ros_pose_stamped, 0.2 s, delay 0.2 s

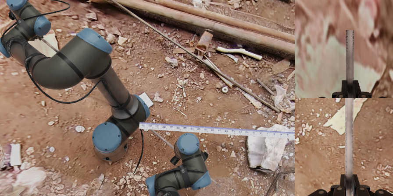R 229 72 74, 0 -2 -100, -96 -29 0, 12. L -14 891 63, 0 -1 -100, 96 28 0, 12. Camera 9 -2 1608, 15 23 -96, 84 -55 0
right_pose: {position: {x: 0.2289, y: 0.0724, z: 0.0738}, orientation: {x: 0.802, y: -0.598, z: 0.008, w: 0.008}}
right_gripper: {position: 0.0119}
left_pose: {position: {x: -0.0144, y: 0.8914, z: 0.0628}, orientation: {x: 0.599, y: 0.801, z: -0.003, w: 0.005}}
left_gripper: {position: 0.0118}

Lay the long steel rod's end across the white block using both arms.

right_pose: {position: {x: 0.3292, y: 0.0326, z: 0.1203}, orientation: {x: 0.843, y: -0.537, z: 0.027, w: 0.018}}
right_gripper: {position: 0.0005}
left_pose: {position: {x: -0.0266, y: 0.8066, z: 0.0720}, orientation: {x: 0.540, y: 0.841, z: -0.015, w: 0.023}}
left_gripper: {position: 0.0002}
